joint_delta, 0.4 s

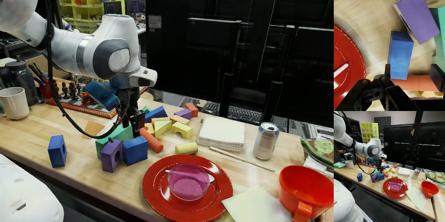R joints -2 -27 9 -154 6 132 22, 394 49 119, 7 0 -100, 34 94 3, 60. Camera -79 -352 522, 76 44 -48, 51 -86 2

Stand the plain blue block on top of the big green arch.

R483528503522493477533499
